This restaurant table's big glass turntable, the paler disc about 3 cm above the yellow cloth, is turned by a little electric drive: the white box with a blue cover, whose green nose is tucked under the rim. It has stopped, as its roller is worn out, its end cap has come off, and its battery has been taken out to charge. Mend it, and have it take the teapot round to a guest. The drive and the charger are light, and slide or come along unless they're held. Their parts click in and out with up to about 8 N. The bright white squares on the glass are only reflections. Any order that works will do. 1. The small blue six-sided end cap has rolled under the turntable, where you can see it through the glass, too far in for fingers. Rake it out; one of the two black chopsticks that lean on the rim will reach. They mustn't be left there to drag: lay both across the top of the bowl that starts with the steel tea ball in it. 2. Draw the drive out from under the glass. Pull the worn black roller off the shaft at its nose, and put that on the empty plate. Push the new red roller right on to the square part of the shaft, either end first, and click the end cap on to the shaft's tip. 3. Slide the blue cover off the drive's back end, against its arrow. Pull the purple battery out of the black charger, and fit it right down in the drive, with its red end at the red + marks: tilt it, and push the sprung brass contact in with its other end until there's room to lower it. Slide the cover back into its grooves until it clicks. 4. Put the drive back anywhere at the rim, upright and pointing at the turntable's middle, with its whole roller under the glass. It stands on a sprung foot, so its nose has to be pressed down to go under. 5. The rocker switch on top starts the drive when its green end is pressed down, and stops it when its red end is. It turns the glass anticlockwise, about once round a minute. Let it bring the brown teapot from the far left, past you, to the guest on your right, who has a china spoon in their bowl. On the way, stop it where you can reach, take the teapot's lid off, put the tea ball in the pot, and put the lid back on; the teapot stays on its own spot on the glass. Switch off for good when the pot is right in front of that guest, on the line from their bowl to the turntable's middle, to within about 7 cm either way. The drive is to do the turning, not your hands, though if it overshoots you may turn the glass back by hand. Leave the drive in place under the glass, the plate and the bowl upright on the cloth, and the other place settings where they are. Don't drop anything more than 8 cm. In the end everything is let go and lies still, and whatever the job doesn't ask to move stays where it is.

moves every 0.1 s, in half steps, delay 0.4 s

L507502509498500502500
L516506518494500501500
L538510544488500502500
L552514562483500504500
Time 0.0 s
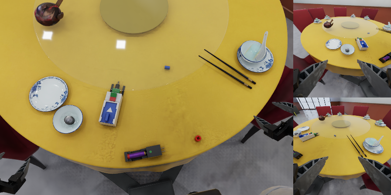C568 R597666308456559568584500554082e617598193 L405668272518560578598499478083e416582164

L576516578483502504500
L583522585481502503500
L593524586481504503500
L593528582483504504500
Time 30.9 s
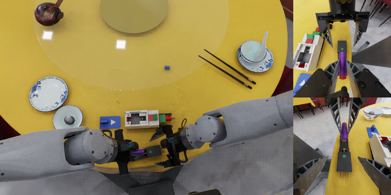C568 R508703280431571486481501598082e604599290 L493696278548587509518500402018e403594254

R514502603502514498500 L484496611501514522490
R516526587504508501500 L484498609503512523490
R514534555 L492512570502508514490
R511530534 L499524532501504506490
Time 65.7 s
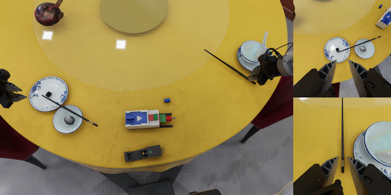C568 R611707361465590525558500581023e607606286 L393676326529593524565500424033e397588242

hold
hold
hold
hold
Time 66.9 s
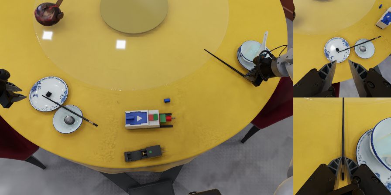C568 R610712362465590525558500582005e602612288 L393676326529593524565500424033e397588242

R483450492
R475428490
R455418488
R444424484
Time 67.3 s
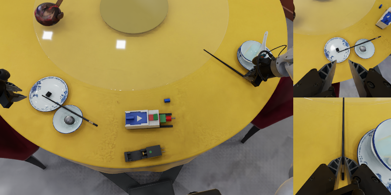C568 R609711361465591524557500582005e604609287 L393676326529593524565500424033e397588242

R409448471502498500495
R384470463500496498495
R365484454
R363488452498496500495
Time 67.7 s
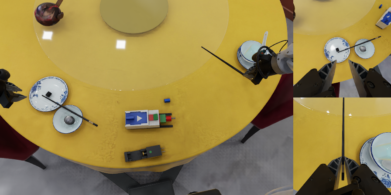C568 R602700358467591523558500582005e613596282 L393676326529593524565500424033e397588242

R362490450496494497495
R359490452498494498495
R358492449498494498495
R360494446496492497495
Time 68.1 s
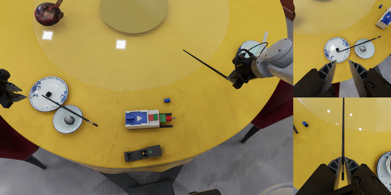C568 R577695349469592522557499582005e618590277 L393676326529593524565500424033e397588242

R360496446496492497495
R360496446498492498495
R359496443496490497495
R361498444496492497495
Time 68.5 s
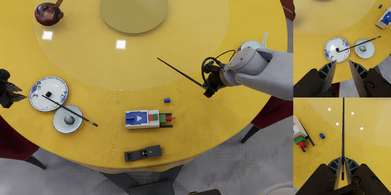C568 R550694339471594520556499583005e614589281 L393676326529593524565500424033e397588242

R360496446498492498495
R359498441497490495495
R361498442497492495495
R362498446498492498495
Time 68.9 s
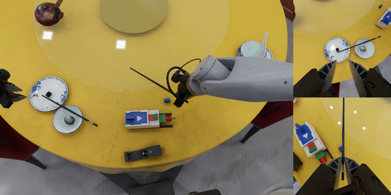C568 R527693331473595518554499584005e604591290 L393676326529593524565500424033e397588242

R366500446498492500495
R370502449498494500495
R374506450
R376506452
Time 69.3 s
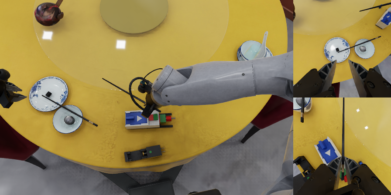C568 R500693321476596515552500586005e585595301 L393676326529593524565500424033e397588242

R380508450
R382508453
R384510451
R384510451
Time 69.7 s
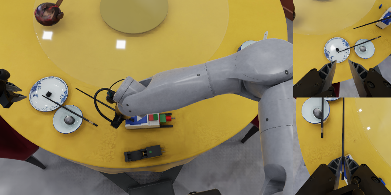C568 R475693312476596514550500587005e563599305 L393676326529593524565500424033e397588242

R395508455
R407506458
R438504471
R458502480
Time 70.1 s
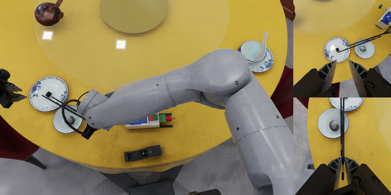C568 R453696304476596514550500587005e542604303 L393676326529593524565500424033e397588242

R481502491
R495500495
hold
hold
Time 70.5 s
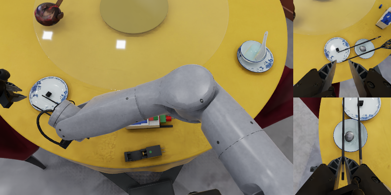C568 R436697297475596514549500587005e526607296 L393676326529593524565500424033e397588242

hold
R502506500
R502514502500498498495
R502520502
R500520500
R500520500
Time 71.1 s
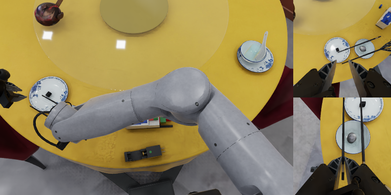C568 R435697297475596513549501587005e525608295 L393676326529593524565500424033e397588242

R500518500
R500510500500498500519
R498504500500498500519
R500502502502500500514e502512498
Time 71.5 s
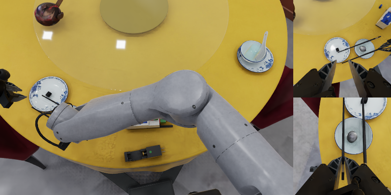C568 R436701297476596513548500588005e524609294 L393676326529593524565500424033e397588242

Re504512499
hold
hold
hold
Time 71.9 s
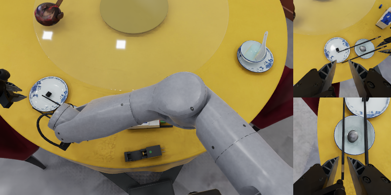C568 R435702297476596513548500588022e524610294 L393676326529593524565500424033e397588242

R504482501
R508466503
R518448513502490498512
R530440518507480495512
R543458526515458492506
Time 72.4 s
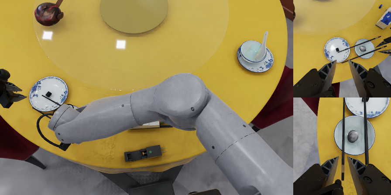C568 R436702297476596513548500588023e525611294 L393676326529593524565500424033e397588242

R552480530520438489500
R566496534522430485500e523420520
R568498534522428485500e510404512
R571496540525426481500
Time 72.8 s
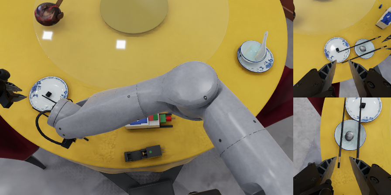C568 R440693298477596513536496593034e529604298 L393676326529593524565500424033e397588242

R569496540523428481500
R568498534521428481500
R566500532519426480500
R566500532517424478500 L512502498500502500500
